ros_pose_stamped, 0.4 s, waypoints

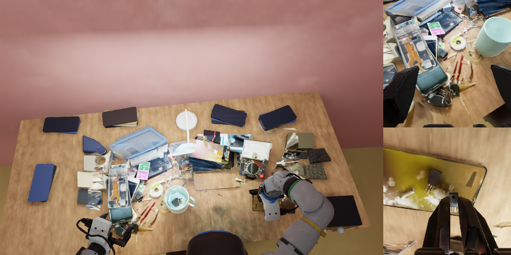R 235 -211 23, -3 1 -100, -6 100 1, 9. L 164 269 176, 75 -33 -57, -39 -92 3, 82. Camera 35 49 1030, 45 -2 -89, -6 -100 -1
right_pose: {position: {x: 0.2352, y: -0.2113, z: 0.0229}, orientation: {x: 0.029, y: -0.999, z: -0.005, w: 0.013}}
right_gripper: {position: 0.0087}
left_pose: {position: {x: 0.1644, y: 0.2687, z: 0.1758}, orientation: {x: 0.871, y: -0.168, z: 0.450, w: 0.105}}
left_gripper: {position: 0.0818}

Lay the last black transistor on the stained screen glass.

right_pose: {position: {x: 0.2333, y: -0.2158, z: 0.0179}, orientation: {x: 0.029, y: -0.999, z: 0.003, w: 0.018}}
right_gripper: {position: 0.0237}
